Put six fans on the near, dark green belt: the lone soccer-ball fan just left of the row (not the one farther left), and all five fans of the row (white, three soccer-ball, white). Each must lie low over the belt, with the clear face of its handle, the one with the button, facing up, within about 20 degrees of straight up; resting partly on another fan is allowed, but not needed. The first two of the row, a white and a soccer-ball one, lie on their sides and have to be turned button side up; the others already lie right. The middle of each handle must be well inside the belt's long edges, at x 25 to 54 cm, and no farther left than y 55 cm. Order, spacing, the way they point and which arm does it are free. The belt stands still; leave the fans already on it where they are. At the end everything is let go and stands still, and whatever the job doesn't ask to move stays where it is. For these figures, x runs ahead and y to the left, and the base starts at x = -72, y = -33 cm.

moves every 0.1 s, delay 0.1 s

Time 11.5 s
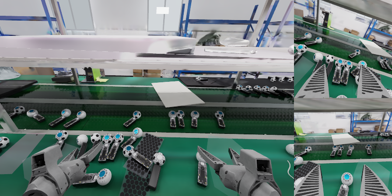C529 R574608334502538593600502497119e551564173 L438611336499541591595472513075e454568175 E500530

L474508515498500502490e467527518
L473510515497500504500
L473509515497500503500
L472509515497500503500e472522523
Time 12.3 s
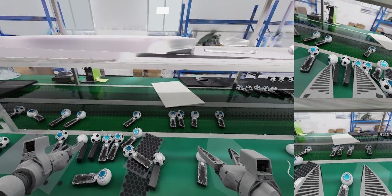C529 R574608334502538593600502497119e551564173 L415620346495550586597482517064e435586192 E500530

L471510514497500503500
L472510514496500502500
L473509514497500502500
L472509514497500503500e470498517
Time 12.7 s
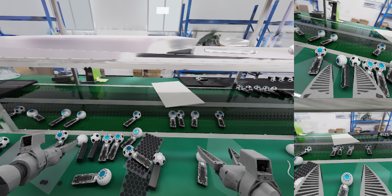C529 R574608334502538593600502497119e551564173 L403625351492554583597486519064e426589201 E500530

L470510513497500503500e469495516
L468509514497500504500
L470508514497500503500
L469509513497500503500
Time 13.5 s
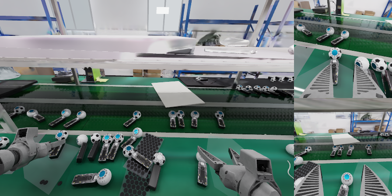C529 R574608334502538593600502497119e551564173 L380634361487562577598495520064e408587214 E500530

L489502506
L492502505499500501500
L493503505
L493503505
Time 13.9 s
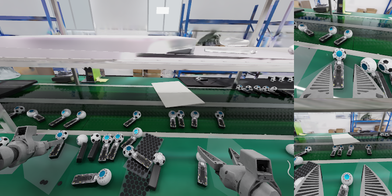C529 R574608334502538593600502497119e551564173 L375636363486563576598497521064e404584217 E500530

L494502504499500501500
L494501504e491492502
L494502502e491491501
L495503501
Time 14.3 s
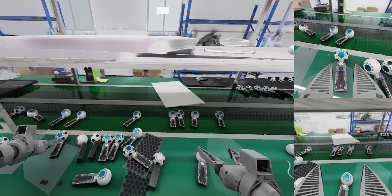C529 R574608334502538593600502497119e551564173 L372636364485564576598498521064e401582219 E500530

L497503502499501501500
L498502502
L498501502
hold
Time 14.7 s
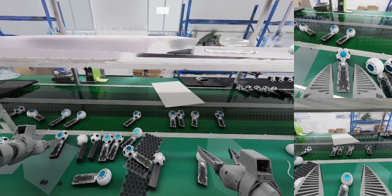C529 R574608334502538593600502497119e551564173 L371637364485564575598499520064e400581219 E500530

hold
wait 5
L499508509
L497517519
L496520521
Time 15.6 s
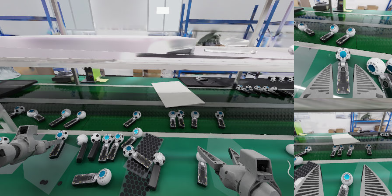C529 R574608334502538593600502497119e551564173 L371642368485565575598499520064e399581222 E500530

L495519520
L496519513
L497517507
L498517502
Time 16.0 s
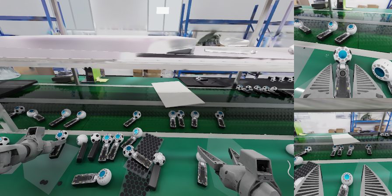C529 R574608334502538593600502497119e551564173 L370650373485564575598500520064e399583227 E500530

L499518500
L500511500500499500460
L500504500500499500460
L500500500500499500460
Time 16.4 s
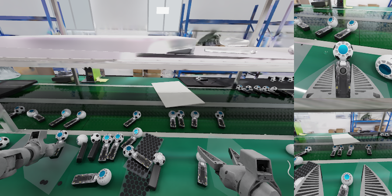C529 R574608334502538593600502497119e551564173 L369654374485564575598500520046e399584228 E500530

L500500499500500500460
L500500499500500500460
hold
L500491500
L500482500
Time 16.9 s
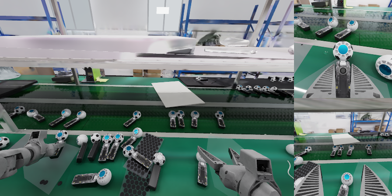C529 R574608334502538593600502497119e551564173 L370654374485564575598500520046e399584229 E500530

L498472505
L498469509
L496462516
L496458520
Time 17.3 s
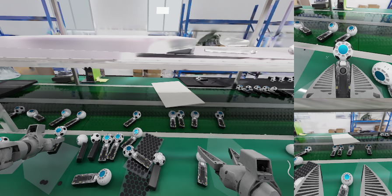C529 R574608334502538593600502497119e551564173 L369643376485565575598500520046e398582231 E500530

L497471514
L498486506
L499497501
L499497501
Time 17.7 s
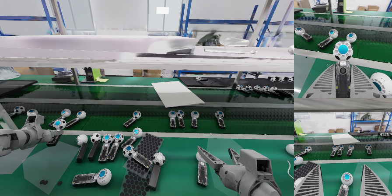C529 R574608334502538593600502497119e551564173 L368636379485564575598500520046e396581235 E500530

L500497501
L500497500
L499498500
hold
hold
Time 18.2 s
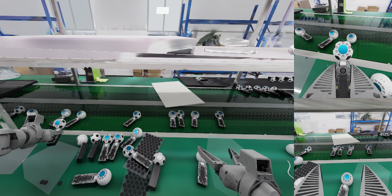C529 R574608334502538593600502497119e551564173 L368636380485564575598500520046e396581236 E500530

hold
L511498509500502500490
L522496519500504500490
L528495524500506500490
L526493524500506500490
L526494524500505500490
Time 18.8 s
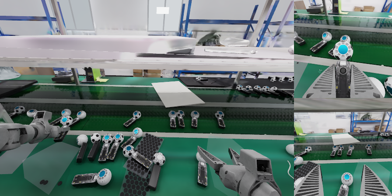C529 R574608334502538593600502497119e551564173 L378634388490564576599500514046e395581241 E500530

L527495525501505500490
L526497525501505500490e494492520
L525497525500505500490e494490521
L522497525500506500490
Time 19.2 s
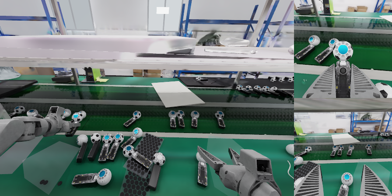C529 R574608334502538593600502497119e551564173 L390634397496565576600499506046e394579250 E500530

L524498526501506500490
L525500525501506500490
L524501525501506500490
L523501526501506501490
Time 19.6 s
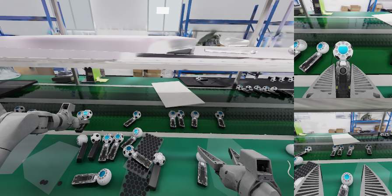C529 R574608334502538593600502497119e551564173 L401635406503565576600499497046e394577259 E500530

L524502526501506501490
L524502526501506500490
L523503526501506500490
L523504526501506500490
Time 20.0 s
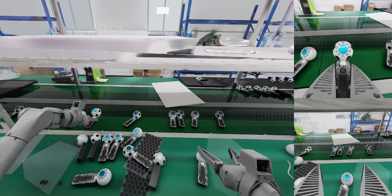C529 R574608334502538593600502497119e551564173 L412639416510565575599499488046e396576269 E500530

L524505525501505500490
L524506525501504500490
L525508525501504500490
L526508525501505500490
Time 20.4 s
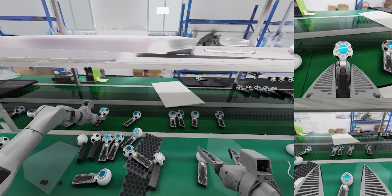C529 R574608334502538593600502497119e551564173 L421643425515565575598499482046e400574278 E500530

L526508524501505500490
L525508524501505500490
L526509524501505500490
L521509521501503500490
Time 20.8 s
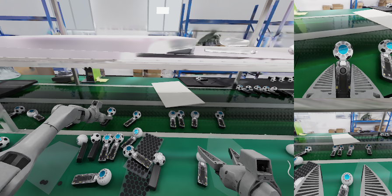C529 R574608334502538593600502497119e551564173 L432648433520565574597499475046e405573288 E500530

L516510517501502500490
L510512511
L506512507
L503507503500501500514
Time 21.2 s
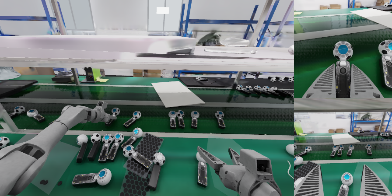C529 R574608334502538593600502497119e551564173 L435653438521564574597499474046e409573293 E500530

L503503501500501500510
L501487498501501501509
L500475493
L494468481500497502500
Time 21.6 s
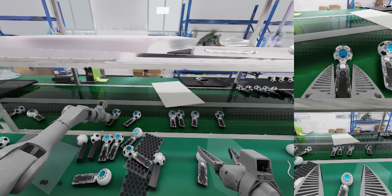C529 R574608334502538593600502497119e551564173 L436647438521563574596499473054e408573291 E500530

L491468472499494503500
L493472464499494504500
L494473462499494504500
L498488475499497503500
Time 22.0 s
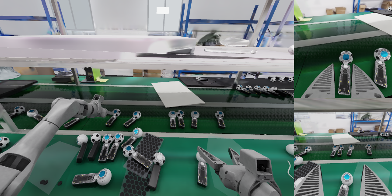C529 R574608334502538593600502497119e551564173 L431632427511564577598504483054e404576283 E500530

L503502489
L503505496
L502503498
L502503498
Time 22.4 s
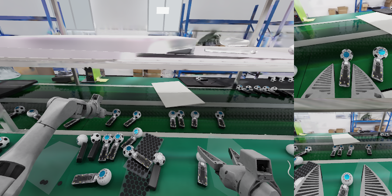C529 R574608334502538593600502497119e551564173 L431632424510564576598505483054e403578280 E500530

L501503498
L501502499
hold
hold
hold
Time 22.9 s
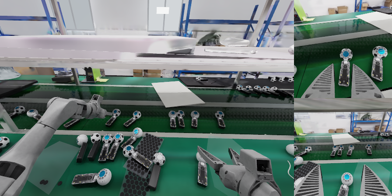C529 R574608334502538593600502497119e551564173 L432632424510564576598505483054e403579279 E500530

hold
L497501487500498501512
L493502474500496502512
L494505467499496501506
L496507465499496501500
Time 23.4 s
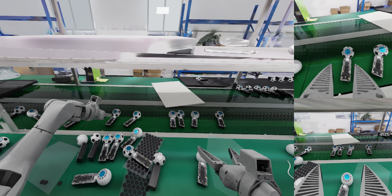C529 R574608334502538593600502497119e551564173 L429632417505564576599507488064e403582273 E500530

L495506466500496502500
L496507465500496502500e498509470
L495506465499496501500e497507470
L491504466500495502500
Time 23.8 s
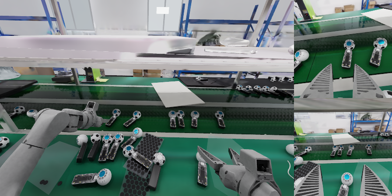C529 R574608334502538593600502497119e551564173 L426633404498564577599510494064e404587261 E500530

L492505466500495502500
L495507465499496502500e500505471
L495506466499496502500e497501471
L492503467500496502500
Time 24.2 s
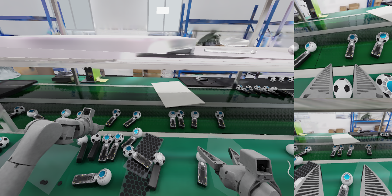C529 R574608334502538593600502497119e551564173 L423635390491564576599513500064e404590250 E500530

L492502467500496502500
L494504467500496502500
L494505466500495501500e497496468
L492504466500495501500e495492468
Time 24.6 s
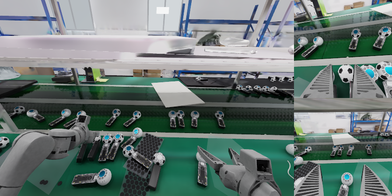C529 R574608334502538593600502497119e551564173 L420636378485564576599516507064e405590238 E500530

L491503469500496502500
L494503474500497502500
L495502479500497501500
L495500488
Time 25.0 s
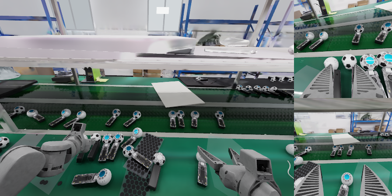C529 R574608334502538593600502497119e551564173 L418637367480564575598518511064e404588229 E500530

L495499491501498501500e493492492
L494498491e492491491
L497500490500499501500
L497499492
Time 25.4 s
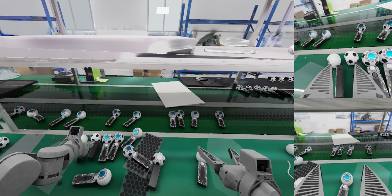C529 R574608334502538593600502497119e551564173 L417637363478563574597519513064e403586225 E500530

L497499494500498501500
L497499494
L499500494e498496494
L497500494e497495494
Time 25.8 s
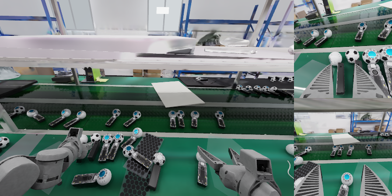C529 R574608334502538593600502497119e551564173 L416638361476563574597520514064e403586223 E500530

L497499495501499500500
L499498497
L499498500
L499498501
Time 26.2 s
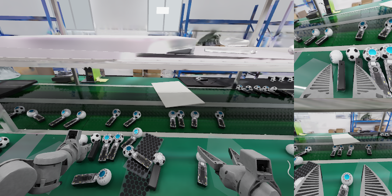C529 R574608334502538593600502497119e551564173 L416638359476563574597520515064e403585221 E500530

L498498501
L498498501
L499499500
hold
hold
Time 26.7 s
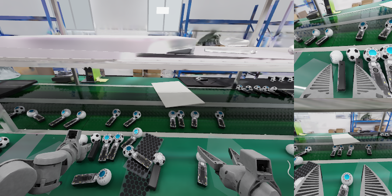C529 R574608334502538593600502497119e551564173 L415637359476563574597520515064e403585221 E500530

hold
L495503502501499499484
L490508504502499497484
L489514511501499498493
L491518518
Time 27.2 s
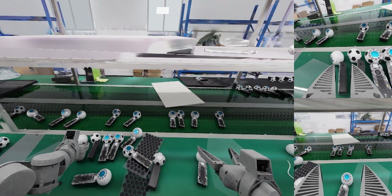C529 R574608334502538593600502497119e551564173 L412640362476562575597518517047e402584221 E500530

L495518515
L495517508
L497519501
L498521499
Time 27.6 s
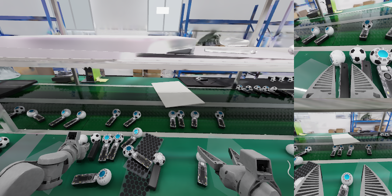C529 R574608334502538593600502497119e551564173 L410646366476561575597518517047e401584224 E500530

L499515498499500499460
L500507499499500499460
L500502499500500500472
L500502499500500500472
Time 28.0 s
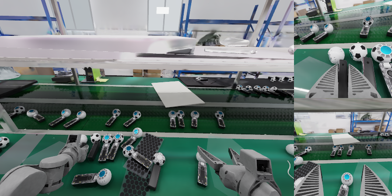C529 R574608334502538593600502497119e551564173 L410650366476562575597517517029e401584224 E500530

L500502499500500500472
L501502499
L501493499
L501484499
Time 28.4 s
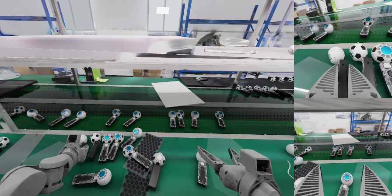C529 R574608334502538593600502497119e551564173 L410649366476562575597517516029e401584224 E500530

L499473505
L498468510
L496462516
L495458519
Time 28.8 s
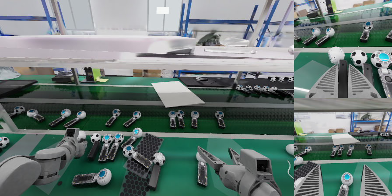C529 R574608334502538593600502497119e551564173 L409639368476563574597517516029e401585227 E500530

L497471514
L499487507
L501497501
L501498500
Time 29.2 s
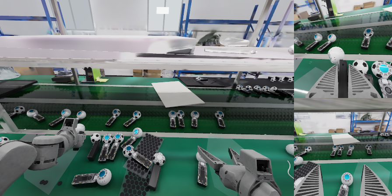C529 R574608334502538593600502497119e551564173 L408632372476562575597517517029e401586231 E500530

L501498500
L501498500
L500498500
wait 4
L496499514500505506490
L491499527501509512490
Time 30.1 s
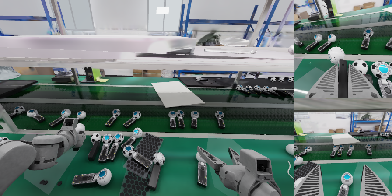C529 R574608334502538593600502497119e551564173 L408632373476561576597520514028e399584233 E500530

L487499534502511515490
L486499534502511516490
L486500534502511516490
L486500534502510515490
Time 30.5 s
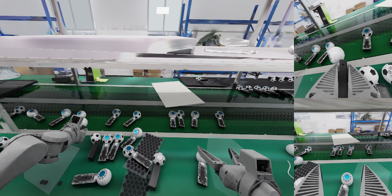C529 R574608334502538593600502497119e551564173 L404633387477554581592540500028e391574242 E500530

L486500533502511516490
L486500533502512516490
L486501533502511516490
L486501533502511517490
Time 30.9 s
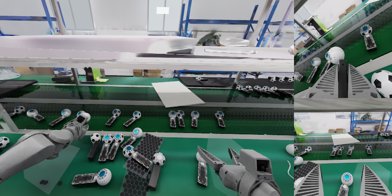C529 R574608334502538593600502497119e551564173 L400635399479548585580559487028e387566252 E500530

L486502534503512517490
L485502534503512516490
L486505534502510514490
L486505534503509513490
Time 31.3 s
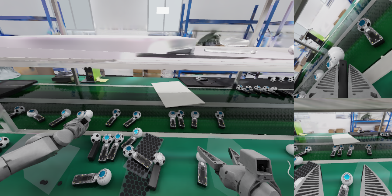C529 R574608334502538593600502497119e551564173 L395639411483542589562575476028e387564262 E500530

L487507534503509512490
L488510533502509512490
L489511532502508512490
L490511532502508512490
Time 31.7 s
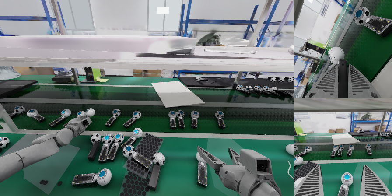C529 R574608334502538593600502497119e551564173 L391644423487537592544585472028e391566272 E500530

L493512526501507508490
L495511520501505505490
L498513512500502503490
L501513507
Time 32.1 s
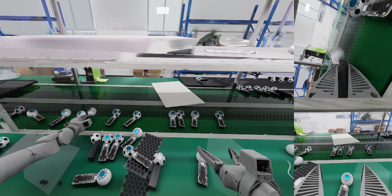C529 R574608334502538593600502497119e551564173 L388650431490535593534589470028e397569281 E500530

L502507503500501501514
L502503501500501501508
L506501496500501501507
L513503491
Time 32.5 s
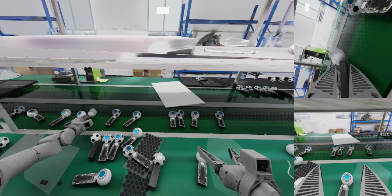C529 R574608334502538593600502497119e551564173 L389651432491534593534589471035e398570282 E500530

L514504488
L513503488
L507494486
L502484483
